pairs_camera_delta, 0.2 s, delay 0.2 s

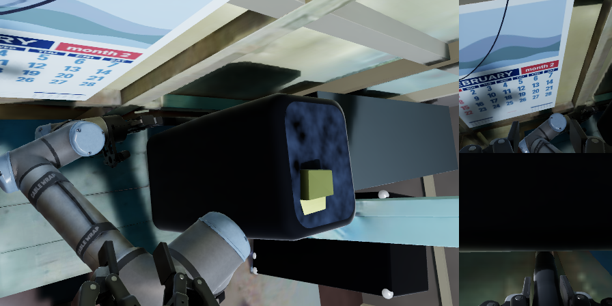R -218 -91 1068, 70 -20 69, -67 18 73, 32. L -91 98 350, -38 -64 66, 76 19 62, 54. Camera 1044, 64 -12 -76

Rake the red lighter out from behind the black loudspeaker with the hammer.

R: position x=+25 y=-2 z=+24 rotation rx=-0.2 ry=+0.8 rz=+0.4 grip=-32 | L: position x=+0 y=+0 z=+0 grip=-1
